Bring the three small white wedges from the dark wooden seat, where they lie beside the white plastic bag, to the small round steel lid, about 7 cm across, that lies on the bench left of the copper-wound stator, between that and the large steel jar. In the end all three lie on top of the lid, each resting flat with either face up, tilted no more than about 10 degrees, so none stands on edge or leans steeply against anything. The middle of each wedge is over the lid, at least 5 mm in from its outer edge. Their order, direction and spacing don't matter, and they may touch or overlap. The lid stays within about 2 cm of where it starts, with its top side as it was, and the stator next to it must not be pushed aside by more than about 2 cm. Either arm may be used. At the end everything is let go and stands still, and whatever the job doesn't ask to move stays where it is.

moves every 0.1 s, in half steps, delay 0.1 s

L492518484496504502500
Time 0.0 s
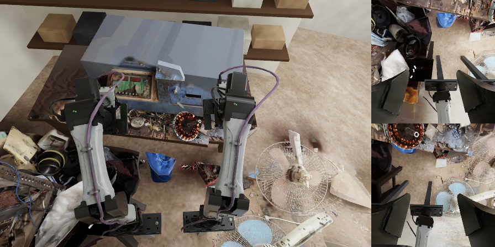C560 R533670349496588547600501506087 L437671342498589545600501504087

L482534467494506501500
L476548450490512503500
L470542439494514505500
L478528446498518505500
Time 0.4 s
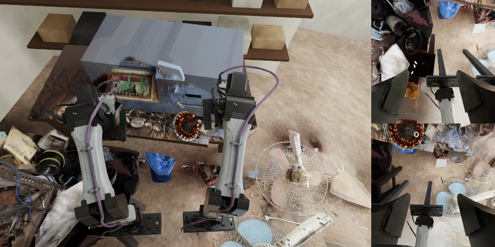C560 R533670349496588547600501506087 L434680337498593536600501503087

L479530448498522505460
L477536449495524504460
L475546443491524504460
L476548441489526505473
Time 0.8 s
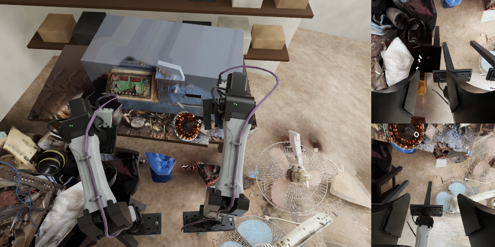C560 R533670349496588547600501506087 L429687328498595530600503495045

L476548441487528506481
L476546441487530506494
L473546440486530507500
L469548437484530508500
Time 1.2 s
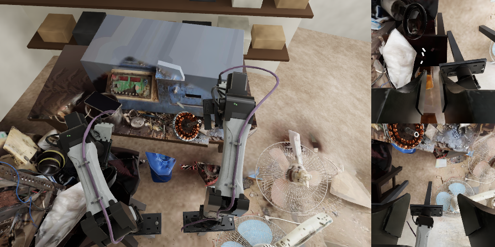C560 R533670349496588547600501506087 L425697319500598521599503484022

L469550435483530511500
L466550434483530511500
L466548434481530511500
L464546435481528511500
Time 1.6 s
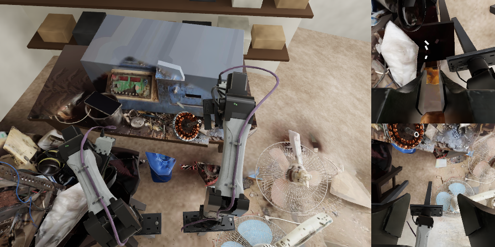C560 R533670349496588547600501506087 L420707310501599511596503472022

L463548433481528511500
L463550433481528511500
L463550433479528512500
L462550436479528512500
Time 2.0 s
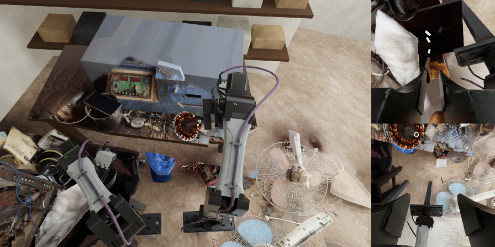C560 R533670349496588547600501506087 L415717300499600501592502462022

L461550439481528511500
L461550439481526511500
L461554443483526511500
L462558445483524511500
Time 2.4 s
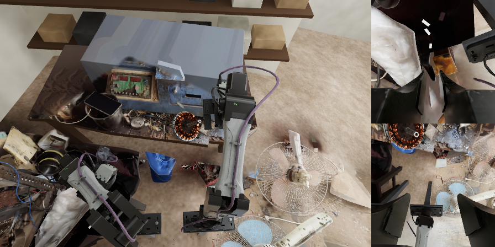C560 R533670349496588547600501506087 L410728290496600492588500452022

L461560448483524511500
L462564454486520509500
L465568459489516505500
L467564465492512506500
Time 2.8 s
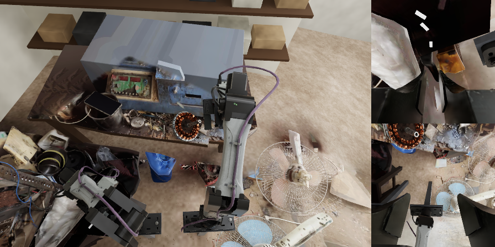C560 R533670349496588547600501506087 L406739282491599486584499445022

L473556476494510505500
L474546484496508506500
L479540488497506504500
L485532487
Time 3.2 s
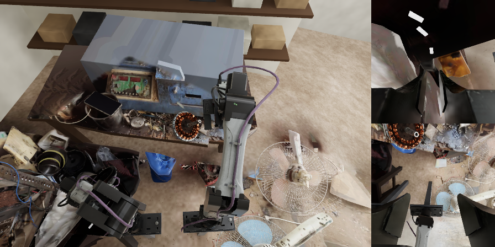C560 R533670349496588547600501506087 L403749279490598485582500442022

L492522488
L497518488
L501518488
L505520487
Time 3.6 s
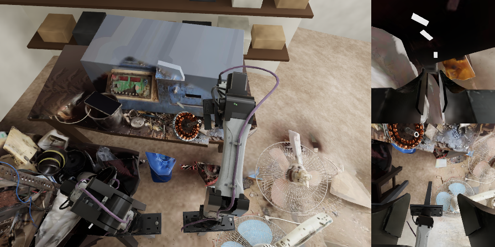C560 R533670349496588547600501506087 L401752279487598486581502441022

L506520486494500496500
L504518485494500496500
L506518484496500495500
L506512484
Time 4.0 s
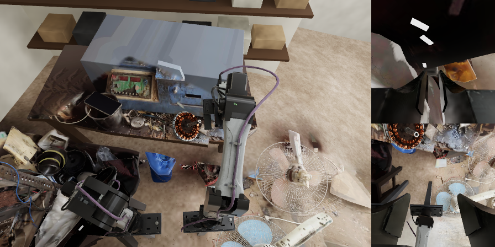C560 R533670349496588547600501506087 L400755279487598486581502441022

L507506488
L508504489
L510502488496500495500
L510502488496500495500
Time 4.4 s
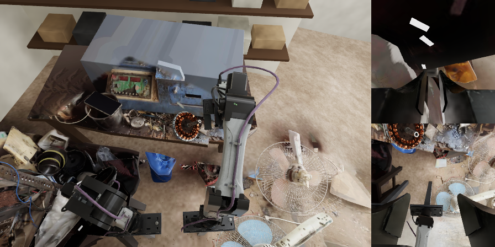C560 R533670349496588547600501506087 L400756278487598486581502441022

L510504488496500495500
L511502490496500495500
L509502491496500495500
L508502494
